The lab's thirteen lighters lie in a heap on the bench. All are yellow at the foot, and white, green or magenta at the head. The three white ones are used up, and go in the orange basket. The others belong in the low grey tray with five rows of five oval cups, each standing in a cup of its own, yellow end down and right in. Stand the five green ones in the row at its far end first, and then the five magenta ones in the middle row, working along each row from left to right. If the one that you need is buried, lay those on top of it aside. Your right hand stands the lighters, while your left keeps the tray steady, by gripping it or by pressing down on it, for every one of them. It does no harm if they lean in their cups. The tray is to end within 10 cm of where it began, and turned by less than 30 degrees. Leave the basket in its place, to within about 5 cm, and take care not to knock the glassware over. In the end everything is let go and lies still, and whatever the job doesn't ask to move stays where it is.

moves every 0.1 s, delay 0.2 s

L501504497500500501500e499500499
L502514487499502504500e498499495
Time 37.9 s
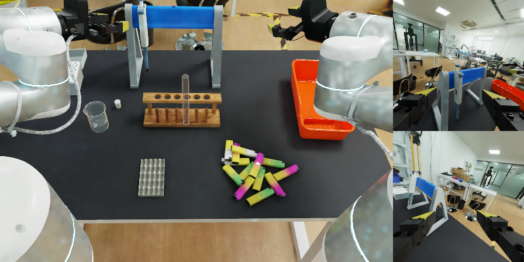C551 R563648475442533575574484565085e647608331 L448647469565534568575483437085e364600325

L506529471498504508500e496498489
L506545455497505511500e494496483
L508556440495507513500e492495479
L512561426494509514500e492494475
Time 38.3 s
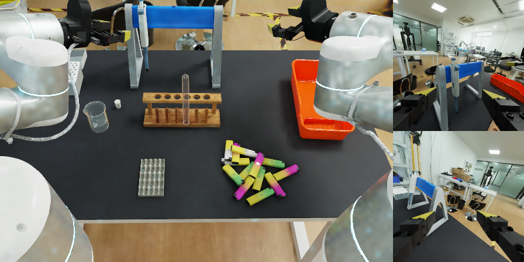C551 R563648475442533575574484565085e647608331 L450653463565539566574489434085e363599323

L512565415494510514500e491493472
L514563406493511513500e492493470
L518557398493512512500e492492469
L517550396493511510500e493491469
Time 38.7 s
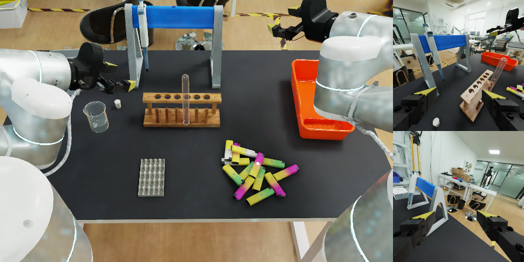C551 R563648475442533575574484565085e647608331 L455674435563554555566499425085e361597314

L518541397493510508500e494491470
L520530403494510506500e496491472
L518521414495509504500e497492475
L516514428495507502500e498493479
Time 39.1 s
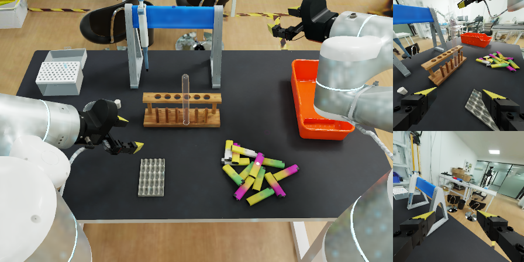C551 R563648475442533575574484565085e647608331 L462691397562567541553503415085e358594303

L513508445496505501500e499494484
L508503466498502501500e499496490
L503501485e500498495
L500501496
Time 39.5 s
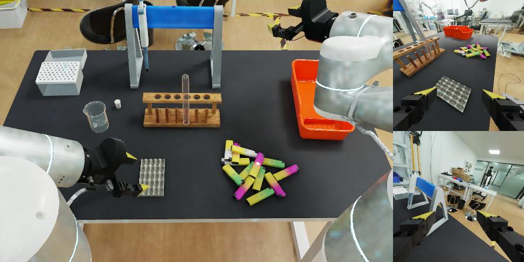C551 R563648475442533575574484565085e647608331 L468696372563570532545501411085e357592296

hold
hold
hold
L500506501500500500460
L502511502500500500460
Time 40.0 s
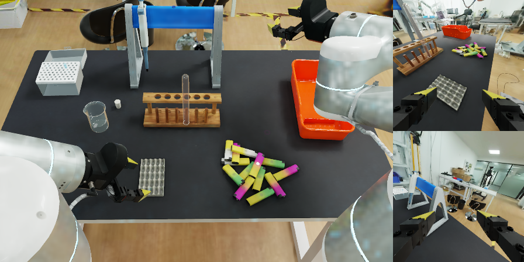C551 R563648475442533575574484565085e647608331 L469696370563571532545501411085e357592296

L503514503500500500460
L503514503500501500460
L503514503500500500460
L502514503500500501475
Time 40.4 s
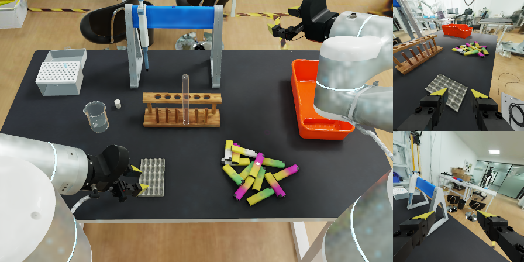C551 R563648475442533575574484565085e647608331 L470699371563571532545501411033e357595298

L502511501500501501494
L502509502
L502509502
L502509502
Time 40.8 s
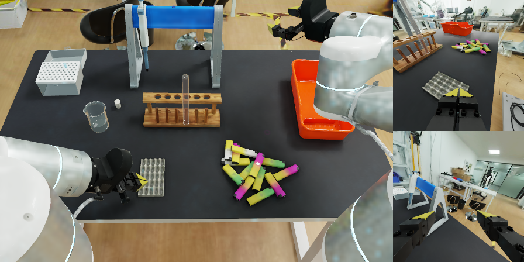C551 R563648475442533575574484565085e647608331 L470704372563571532545501411000e357599301

L501506501
L502506502
L502506502
L502507501
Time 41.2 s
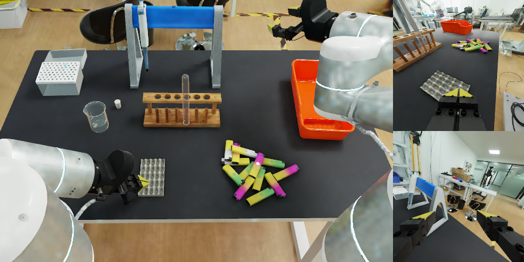C551 R563648475442533575574484565085e647608331 L471706372563571532545501410000e358601303

L501507501
L501506501
L501505501
L501504501
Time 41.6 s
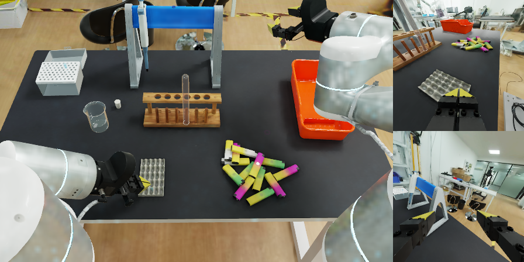C551 R563648475442533575574484565085e647608331 L471708373563571532544501410000e358603304

L500505500
L500505500
L500505500
L500505500
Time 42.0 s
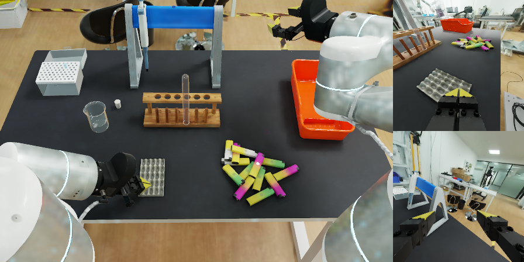C551 R563648475442533575574484565085e647608331 L472710373563571532544501410000e358605305

L500505500
L500504500
L500504500
L500504500
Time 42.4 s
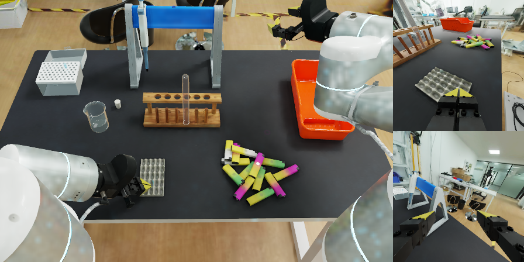C551 R563648475442533575574484565085e647608331 L472711373563571532545501410000e358606305

L500505500
L500505500
L500503500
hold
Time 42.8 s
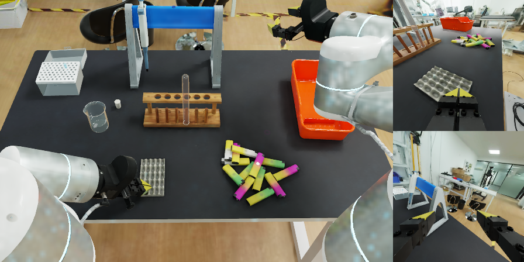C551 R563648475442533575574484565085e647608331 L472713373563571532544501410000e358608305

hold
hold
hold
hold
L499502500
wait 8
R494499498500498499500e500495502
R477499491499493495500e498480506
R453501479497485491500e495461513
R436515463494478485500e489444519
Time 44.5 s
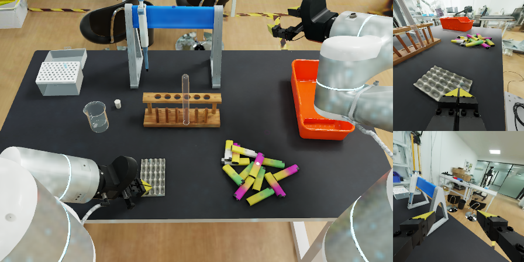C551 R561648474441534573573484566085e646605332 L472713373563571532544501410000e358608305

R431535445489474480500e482433522
R437558427484473476500e473428525
R457578412480474472500e464428526
R482589402476477470500e458434525
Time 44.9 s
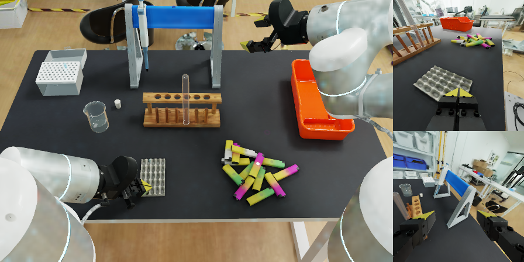C551 R537655458432555549546480587085e641584338 L472713373563571532544501410000e358608305

R509588401476482470500e456443523
R529576411479487472500e458455520
R534557427482491477500e466468515
R526534454489494485500e478482510
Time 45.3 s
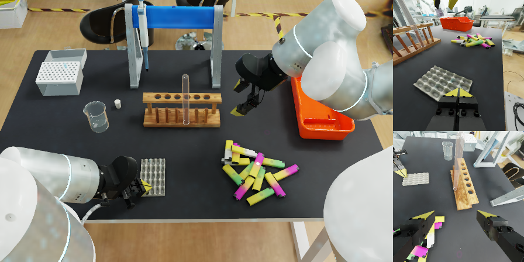C551 R533687421452587508514499599085e627560347 L472713373563571532544501410000e358608305

R512514482496497494500e490493505
R503504495
R500502498
R500501498
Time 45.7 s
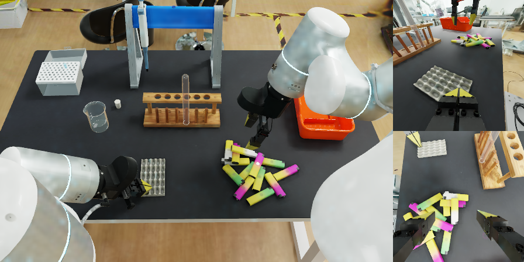C551 R541699406468594493508510599085e619552350 L472713373563571532544501410000e358608305

R500501498
hold
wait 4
R500505499500500500460
R499511499499500499460
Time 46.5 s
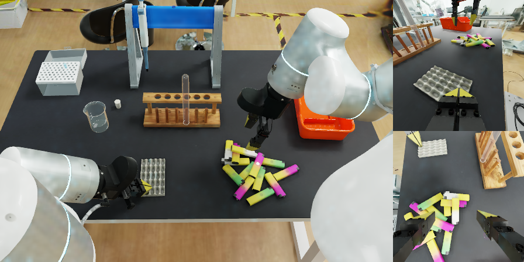C551 R541699405468594493507510599085e619552350 L472713373563571532544501410000e358608305

R498514498498500499460
R498514500499500500478
R499514501499500500490
R500515500
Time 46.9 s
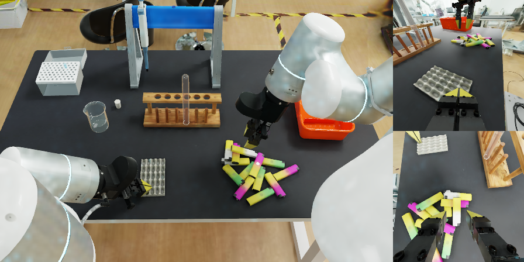C551 R540703404469595491507511599037e617554353 L472713373563571532544501410000e358608305

R500515500
R499515499499500499500
R500512500
R499508501
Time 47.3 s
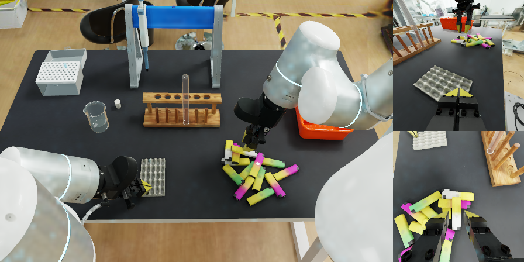C551 R539708404469595490507513599031e617558356 L472713373563571532544501410000e358608305

R500506501
R500506501
R499506501
R499506501
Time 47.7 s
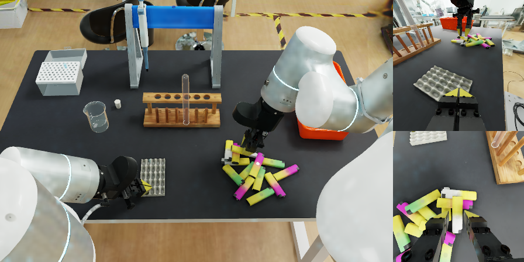C551 R539711403469595489507513599031e615560358 L472713373563571532544501410000e358608305

R499505501
R500503502
R500501502500500500481
R500500502500500500481
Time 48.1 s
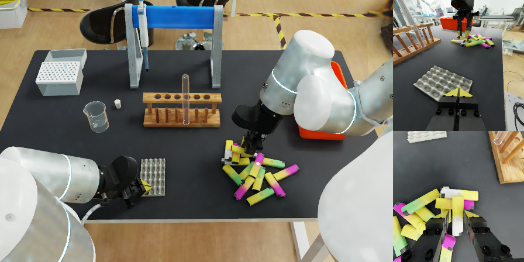C551 R539713403470595489507513599031e615561360 L472713373563571532544501410000e358608305

R500500502500500501489
R500500502500500501492
R501500502500501500492
R502500501500500500492
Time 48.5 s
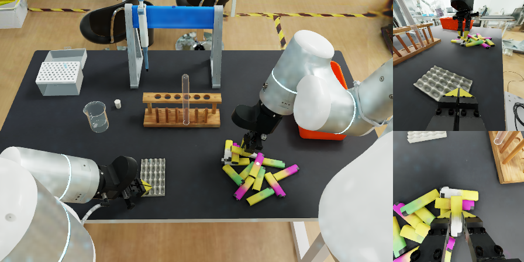C551 R538714403469594489506513599021e615562360 L472713373563571532544501410000e358608305

R501496501
R500492501
R499482501
R498474500
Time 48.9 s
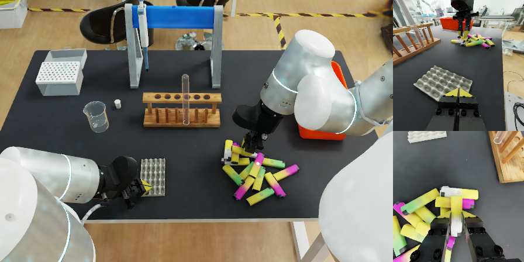C551 R539713403469594489507514599021e616561359 L472713373563571532544501410000e358608305

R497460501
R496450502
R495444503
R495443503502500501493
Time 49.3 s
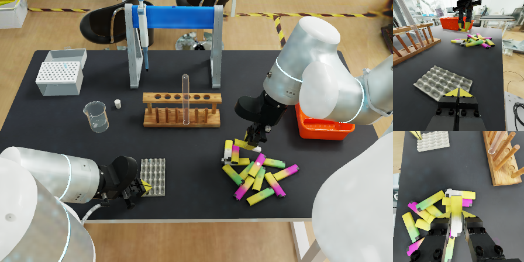C551 R540703403470595488507515599020e616553353 L472713373563571532544501410000e358608305

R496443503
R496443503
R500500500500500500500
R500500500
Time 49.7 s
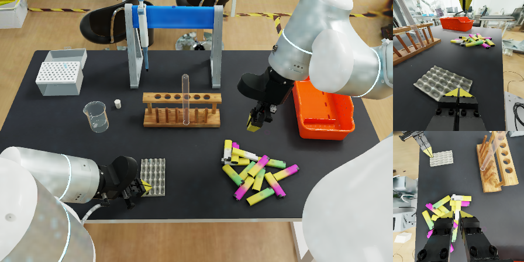C551 R540683402470595488507515599012e617541341 L472713373563571532544501410000e358608305

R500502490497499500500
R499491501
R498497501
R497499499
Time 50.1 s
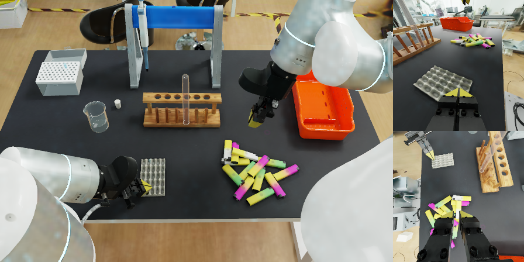C551 R540681402470595488507515599012e618539339 L472713373563571532544501410000e358608305

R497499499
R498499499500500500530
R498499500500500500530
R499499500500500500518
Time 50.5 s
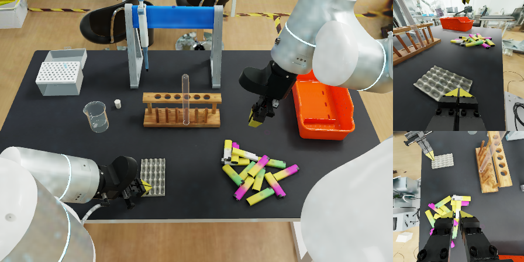C551 R540681402470595488507515599018e618539338 L472713373563571532544501410000e358608305

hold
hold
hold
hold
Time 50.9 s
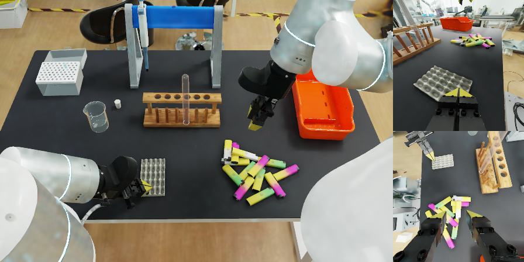C551 R540680402470595488507515599041e618540340 L472713373563571532544501410000e358608305

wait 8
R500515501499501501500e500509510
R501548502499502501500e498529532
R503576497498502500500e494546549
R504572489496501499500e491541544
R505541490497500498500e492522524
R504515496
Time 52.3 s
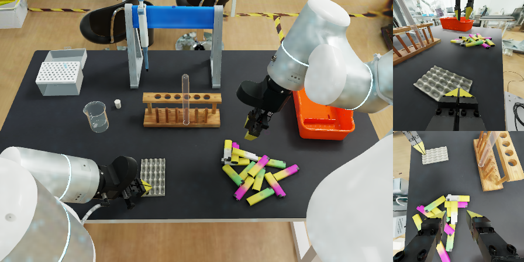C551 R539697404467594489510514598041e617548349 L472713373563571532544501410000e358608305

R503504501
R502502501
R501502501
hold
